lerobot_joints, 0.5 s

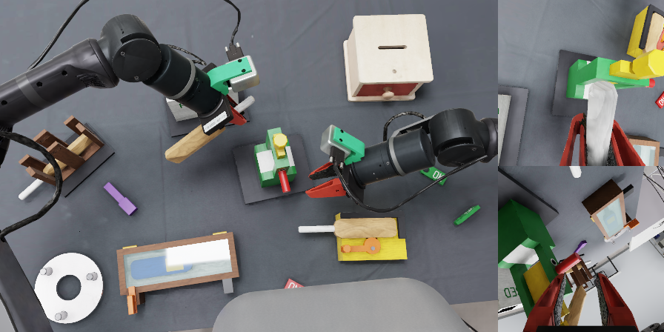R joints 27 130 -50 2 -38 16, 327 -68 188, -6 79 -61, -81 32 49, 34. L joints -42 153 -85 -23 63 14, 448 55 235, -16 -54 -83, -94 -17 29, 12. Camera 211 64 921, 22 -3 -98, -12 -99 0
{"right_j1.pos": 27.0, "right_j2.pos": 130.5, "right_j3.pos": -50.2, "right_j4.pos": 2.4, "right_j5.pos": -38.3, "right_j6.pos": 16.3, "right_grip.pos": 35, "left_j1.pos": -41.8, "left_j2.pos": 153.0, "left_j3.pos": -85.4, "left_j4.pos": -22.8, "left_j5.pos": 63.4, "left_j6.pos": 13.7, "left_grip.pos": 12}

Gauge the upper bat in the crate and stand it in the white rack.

{"right_j1.pos": 33.2, "right_j2.pos": 134.5, "right_j3.pos": -62.3, "right_j4.pos": 19.4, "right_j5.pos": -26.2, "right_j6.pos": 14.1, "right_grip.pos": 35, "left_j1.pos": -41.8, "left_j2.pos": 153.0, "left_j3.pos": -85.4, "left_j4.pos": -22.8, "left_j5.pos": 63.4, "left_j6.pos": 13.7, "left_grip.pos": 0}
